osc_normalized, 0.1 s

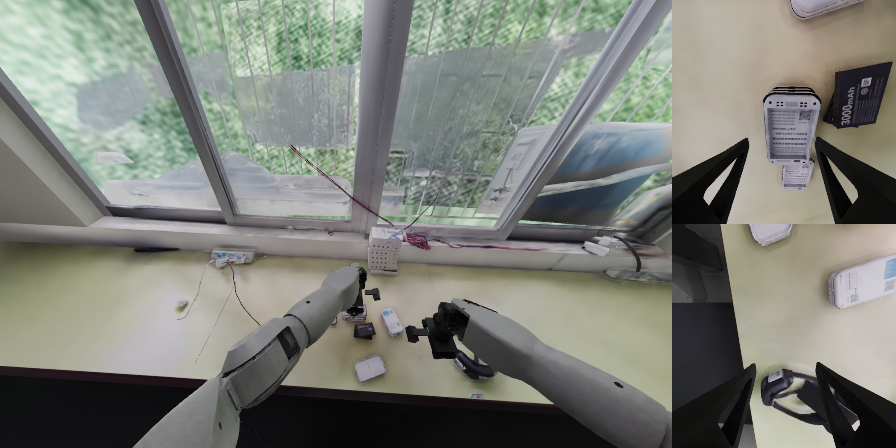R 449 -262 130, 0 0 -100, 100 0 0, 71. L 635 -9 53, 0 0 -100, -100 0 0, 80. Base. Camera 156 59 905, 77 1 -64, 0 -100 0

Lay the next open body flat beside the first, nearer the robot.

[0.000, 0.000, 0.000, 0.000, 0.000, 0.000, -0.60, -0.005, -0.008, -0.005, 0.000, 0.000, 0.000, -0.77, 0.000, 0.000, 0.000]
